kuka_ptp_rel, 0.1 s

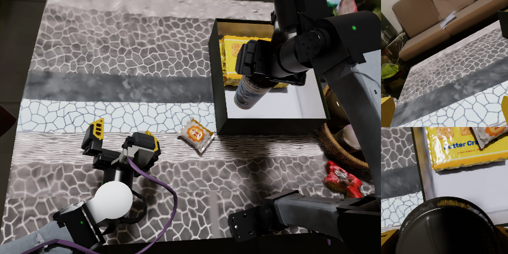R joints 4 80 87 -74 8 23, 303 -314 263, 42 -12 -90, -35 -94 -4, 77. L joints -70 92 34 49 -53 19, 254 -2 188, 95 -28 -9, -29 -85 -44, 93. Camera 37 -17 730, 33 -21 -92, -25 -96 13

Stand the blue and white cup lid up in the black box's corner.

R: PTP_REL {A1 -0.22, A2 -0.37, A3 -2.07, A4 1.37, A5 0.26, A6 0.41}
R: GRIP(71.9)
L: PTP_REL {A1 0.78, A2 -2.67, A3 -0.24, A4 -3.21, A5 1.12, A6 -0.75}
L: GRIP(93.0)
